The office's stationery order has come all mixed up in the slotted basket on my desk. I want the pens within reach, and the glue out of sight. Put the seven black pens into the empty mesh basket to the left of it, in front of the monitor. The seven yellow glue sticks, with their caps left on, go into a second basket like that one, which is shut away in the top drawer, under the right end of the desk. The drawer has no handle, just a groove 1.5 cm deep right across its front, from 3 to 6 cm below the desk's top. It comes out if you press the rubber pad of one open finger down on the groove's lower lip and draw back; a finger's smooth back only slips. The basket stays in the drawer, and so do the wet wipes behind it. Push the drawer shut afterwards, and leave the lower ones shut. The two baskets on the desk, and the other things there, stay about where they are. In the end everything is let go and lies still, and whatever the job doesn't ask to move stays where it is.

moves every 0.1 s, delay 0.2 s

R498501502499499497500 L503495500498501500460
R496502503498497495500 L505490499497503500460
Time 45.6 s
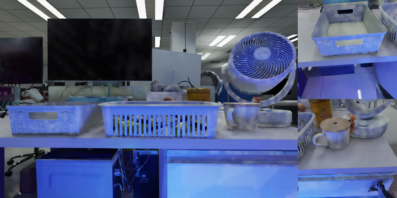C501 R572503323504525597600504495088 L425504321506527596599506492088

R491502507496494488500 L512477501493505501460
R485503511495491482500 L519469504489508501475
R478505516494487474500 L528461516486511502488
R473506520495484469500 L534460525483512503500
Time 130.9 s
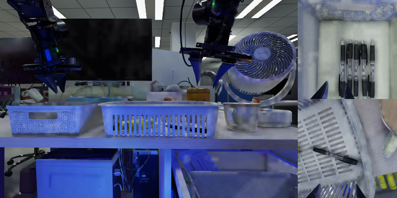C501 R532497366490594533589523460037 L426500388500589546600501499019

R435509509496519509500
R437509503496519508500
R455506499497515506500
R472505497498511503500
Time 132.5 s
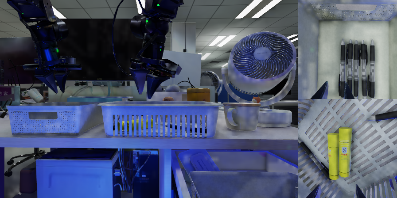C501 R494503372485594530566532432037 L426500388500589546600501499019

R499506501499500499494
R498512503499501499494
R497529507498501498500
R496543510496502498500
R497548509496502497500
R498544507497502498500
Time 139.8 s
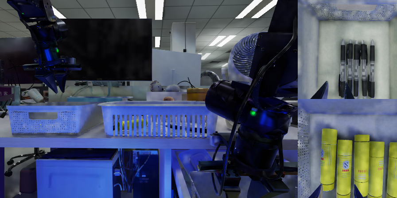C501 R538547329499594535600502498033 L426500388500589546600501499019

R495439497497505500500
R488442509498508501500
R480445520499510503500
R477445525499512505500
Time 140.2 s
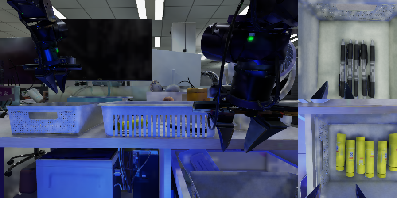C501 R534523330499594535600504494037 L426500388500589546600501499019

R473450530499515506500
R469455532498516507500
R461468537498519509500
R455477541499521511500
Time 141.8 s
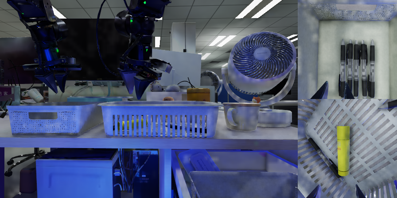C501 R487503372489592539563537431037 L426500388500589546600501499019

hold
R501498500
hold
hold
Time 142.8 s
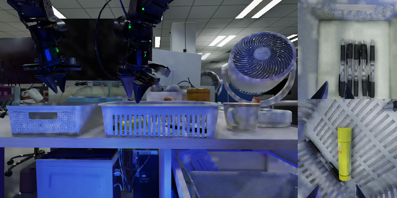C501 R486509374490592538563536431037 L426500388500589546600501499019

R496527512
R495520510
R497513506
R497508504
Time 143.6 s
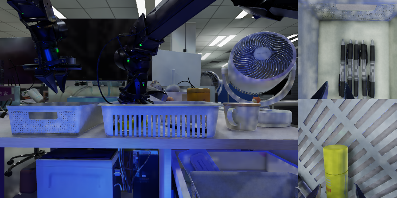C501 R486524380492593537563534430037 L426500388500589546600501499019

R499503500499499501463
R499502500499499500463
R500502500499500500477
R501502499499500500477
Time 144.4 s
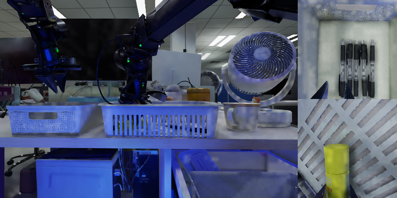C501 R486524380491593536563533430023 L426500388500589546600501499019

R501449494507500505490
R500442493509500506490
R499455495508500505490
R499469497506500504490
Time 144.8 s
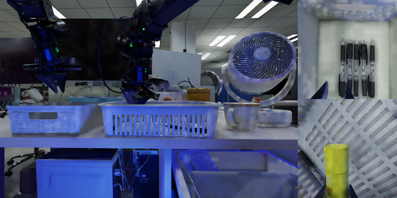C501 R487513378488591539562538431023 L426500388500589546600501499019

R500485500503501502490
R500491502
R500492502
R500492502
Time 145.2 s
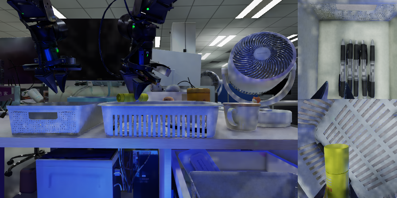C501 R486504377485589543561543434023 L426500388500589546600501499019

R500493502
R500493501
R500495501
R500496501
R500498500
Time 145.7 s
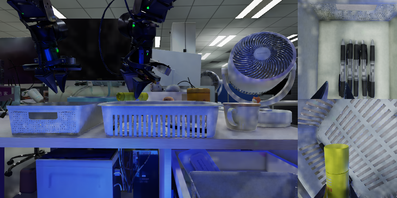C501 R486503377484588544561544434023 L426500388500589546600501499019

hold
hold
hold
hold
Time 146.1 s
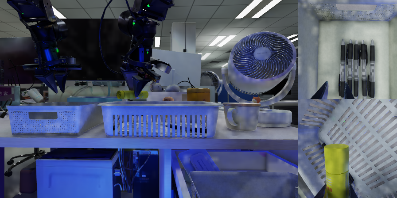C501 R486502377484588545560545434023 L426500388500589546600501499019

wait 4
R505499500500498498490 L507499501499500500500
R511498500500497497490 L513499501498500501500
R527496497500494494490 L532498499496500503500
R540494495500490491490 L546500495493499505500
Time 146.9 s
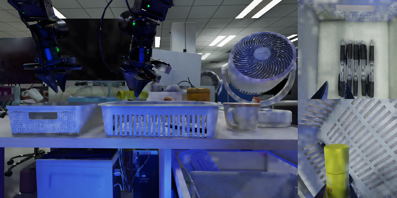C501 R487502377485588545561544434023 L427499388500589546600501499019

R553491490500486489490 L561502488493499507500
R560491484499483487490 L567503483493498510500
R561491476499481487490 L568507477495498512500
R560492470498480487490 L565512473496498513500
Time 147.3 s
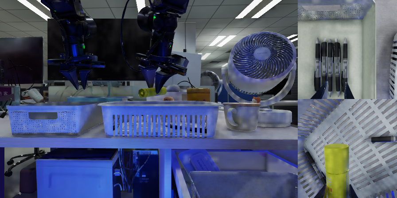C501 R504499373490590543573535442023 L446497387494591542600508497019

R556494463497480488490 L554513473498498512500
R555495459497481488490 L543512476501498510500
R551500454496481489490 L527508483502498508500
R549504452495481489490 L515505490502498506500
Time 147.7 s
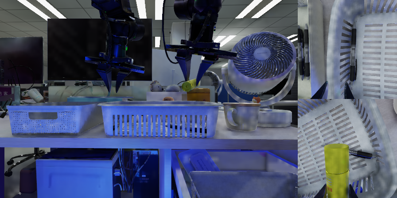C501 R528495361496592540589522460023 L473501378482590540597522495019

R544511450494481490490 L503503496501498504500
R541516449494481491490 L498502499500498503500
R530529458494483493490 L497502500
R522539468495485494490 L497502500
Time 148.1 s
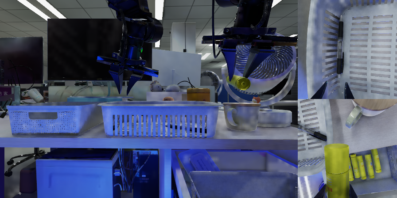C501 R548496342500593536597508479023 L479502374477588541596526496019

R512551482497489497490 L497503500
R506557491499493499490 L497503500
R502553496500496500490 L498502499
R501546497 L498501499
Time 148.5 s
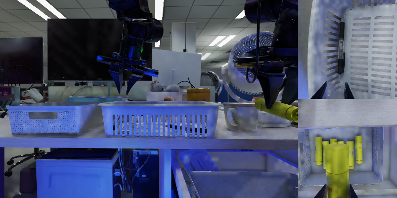C501 R557512330502595531600499494023 L479502374476588541596527497019

R500531498 L499501500
R499520498
R498510500
R498506499
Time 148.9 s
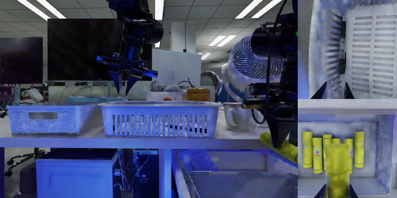C501 R558527328502595531600499496023 L479502374475588541596528497019

R498504499
R499504498
R499504497
R499504497
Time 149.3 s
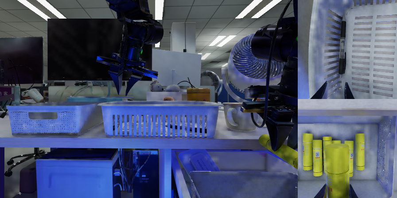C501 R558528328502595533600499496023 L479502374475588541596528497019

R499503498
R499502499
hold
hold
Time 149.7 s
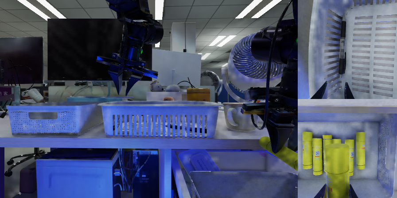C501 R558529328501595531600500497023 L479502374475588541596528497019

hold
R500508502 L499506502498500501500
R499517504 L497512504497500502500
R499536505 L492527508493501504500
R498550506 L490538512490501505500
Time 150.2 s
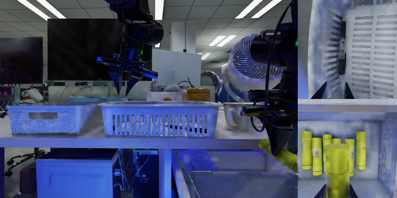C501 R558531328501595530600500497023 L478503375474588540596529497019

R499552504 L489542511490501504500
R499547504503500501490 L490541507490501504500
R499534505504500501490 L497528506495501501500
R499524505503500501490 L501521504497501500500
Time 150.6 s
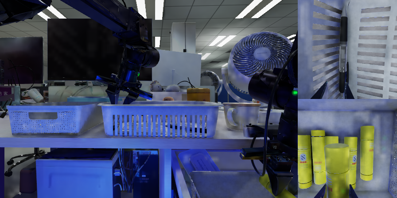C501 R558551327502596528600499497023 L473518379468590530593535495019

R499512505503500500490 L503511503
R499506503 L502506502
R500502502501500500514 L502502501
R500501500501500500511 L502501500
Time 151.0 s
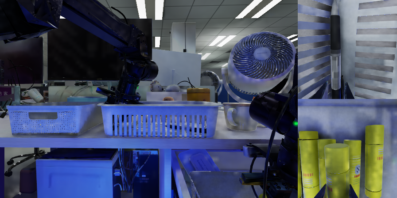C501 R557559328501595530600500497023 L473525381467590527593536493019

R500500500501500500508 L502501500
L502501500
R501494500 L502501499500501499481
R500488500 L502501499500501499481
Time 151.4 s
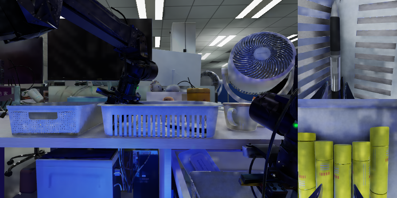C501 R557560328501595531600500497033 L473525381467590527593536493019

R500471501 L502500500500500498488
R500457502 L502499499499500498488
R500445499 L503494499500500498488
R501441492497500499500 L502489498
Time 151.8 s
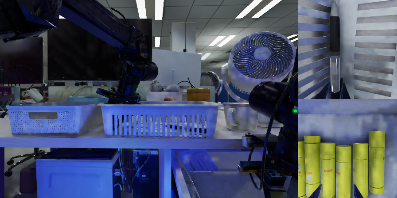C501 R557552330501595532600500497033 L473526381467591527593536493012

R502455487496500499500 L503474497505500499490
R503470486496500499500 L505461496508500497490
R502488489496500499500 L507448497512500495490
R501496495 L507443498515499494490
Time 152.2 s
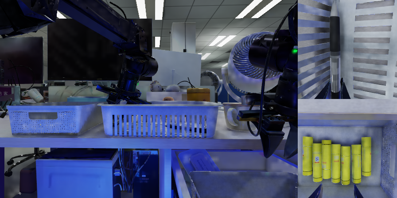C501 R557531329501595533600500497033 L474521379470591528594534492012

L503457498512499496490
L501471499509499498490
L498487500505498500490
L498494501503498500490
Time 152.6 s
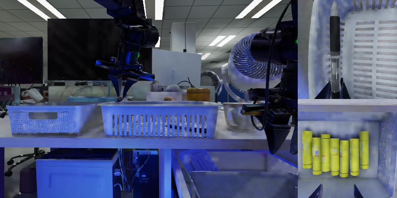C501 R558530328501595530600500497033 L477502378477588542596527496012

L498495501
L498495502502499501490
L499495502
L498496502
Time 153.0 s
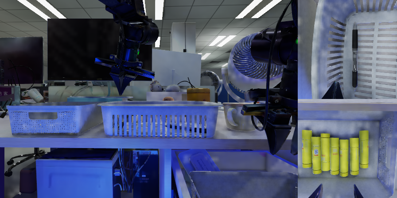C501 R558530327501595530600499497033 L477502378477588542596527497000

L500500500500500500500
L500500500
hold
hold
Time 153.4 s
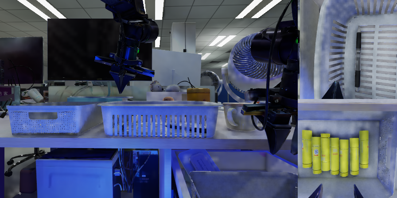C501 R558529327501595530600500497033 L477501378477587543596527498000

R496502491497500501467 L503501497498500497530
R492503482494499502467 L507502495497500495530
R486504460485499503481 L510503492495500492520
R482505441478499504500 L512503491495501491500
R484503428474500502500 L512502491495501491500
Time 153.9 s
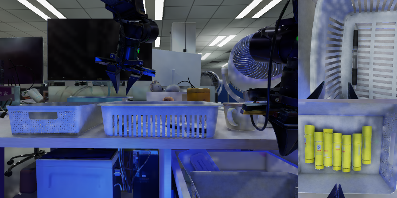C501 R555529321499597524600501499000 L478502377481590540597522497029

R489500424472501500500 L511500492496500492500
R496498435476502499500 L507499495497500494500
R500496446480503498500 L503499498499500497500
R501500469488502498500 L501498499
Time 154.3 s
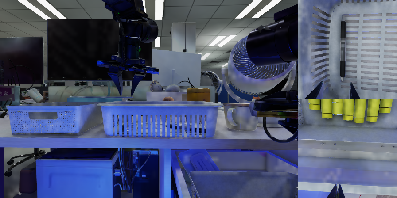C501 R549529296497600493600503500000 L482503374489593535599513496029

R502505484493502498500 L501498500
R501515494497501499500 L501498500
R500522497 L501498500
R500522500
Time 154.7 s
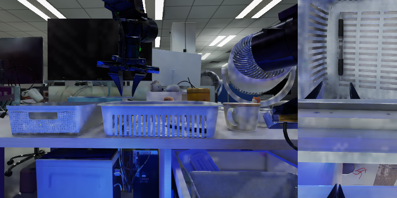C501 R550530289499599483600501498000 L482503374490593535599513495029

R500519501501501500500
R500512507504501500500
R501508513507501500500
R503512520510500499500
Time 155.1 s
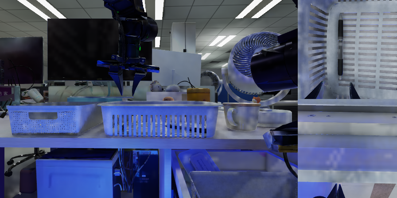C501 R549537289498599484600501498000 L482503374490593535599512496029

R503519530514500498500
R503525542521500497500
R502527552527500497500
R502518562533500498500
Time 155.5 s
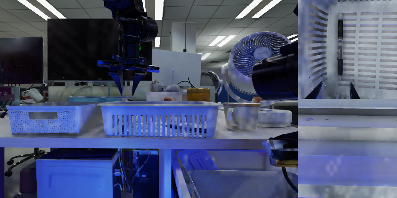C501 R550542292498599488600502497000 L482503374490593535599512496029

R502508566537500498500
R502500564538501498500
R501497561538501499500
R501494557535501499500
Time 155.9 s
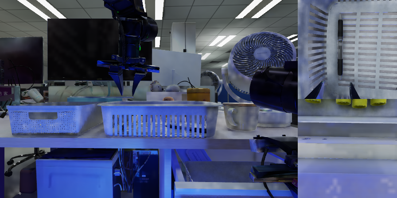C501 R550549309500597523600500498000 L482502374490593535599512496029

R501490558534502499500
R501487558533502499500
R501485556532502500500
R501484552529502500500
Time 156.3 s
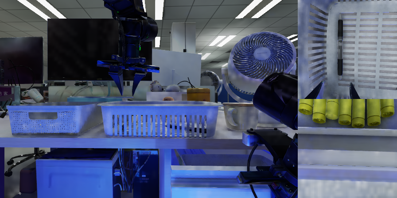C501 R551552327501582557600499499000 L482502374490593535599512496029

R501484548527502500500
R501484542522502501500
R501483538517502501500
R501485531512502501500
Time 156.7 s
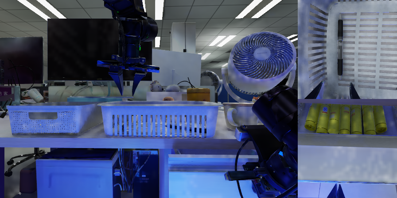C501 R551552339502567574600498499000 L482502374490593535599512496029

R501488526509501501500
R501490519506501501500
R501491513505501501500
R501493508504501501500
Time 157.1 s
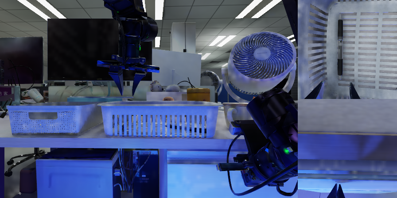C501 R551550348502560580600499498000 L482502374490593535599512496029

R501492507504501501500
R500490500504501501540
R500489494504501501540
R499485485501501501540
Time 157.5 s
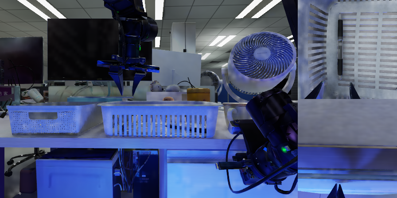C501 R551549349502560580600499498005 L482502374490593535599512496029

R499484479498501500540
R500481479495502500540
R501481480492502500529
R503481478490502500513
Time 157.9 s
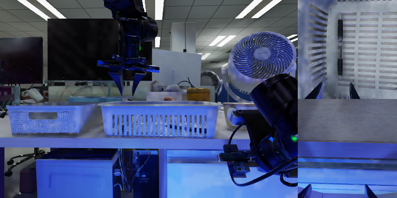C501 R550542343501560580600500499074 L482502374490593535599512496029

R506483473488501499500
R506490476490501499500
R505497481492501499500
R503501489496501499500
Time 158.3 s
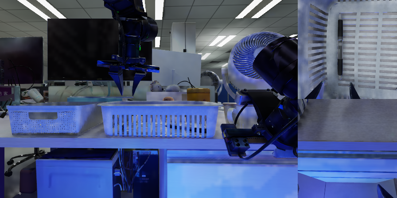C501 R550533337501566575600501498086 L482502374490593535599512496029

R502501496
hold
hold
hold
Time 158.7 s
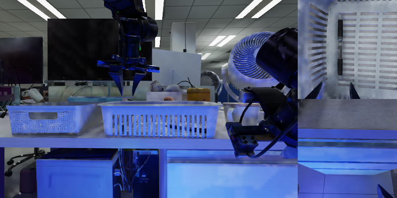C501 R551533333502570571600500497086 L482502374490593535599512496029

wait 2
L499506503499500500500
L499512505498500501500
L497528511497500502500
L495543515495500503500
L495546515495500503500
L494543513496500502500
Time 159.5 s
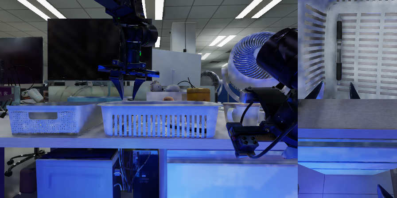C501 R551533333502570572600500497086 L482508376490594533599513496029

L496530511
L498523508
L499515505
L499511503
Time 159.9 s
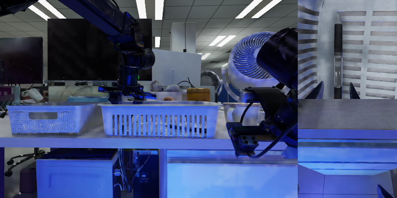C501 R551533334502570572600500497086 L480522380487595529599514496029

L498507501
L498506500
L498505500
L499504500
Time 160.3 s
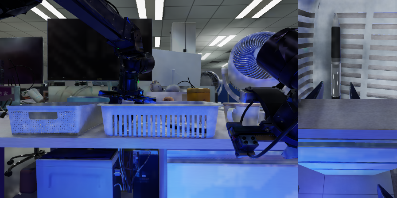C501 R551533334502570572600500497086 L480524381488595530599514496029

L499504500499501501471
L499504501499501501471
L499503500499500501485
L499504499
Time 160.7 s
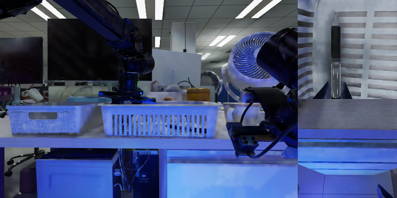C501 R551533334502570572600500497086 L480524381488595530599514495008

L499496498
L501488499
L502475497503500499500
L503463496504500498500
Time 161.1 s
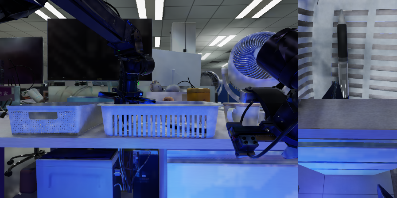C501 R551533334502570572600500497086 L479524381487595528599515495000

L503451494507500496500
L502444494509500495500
L501455495507499496500
L501471496505499498500
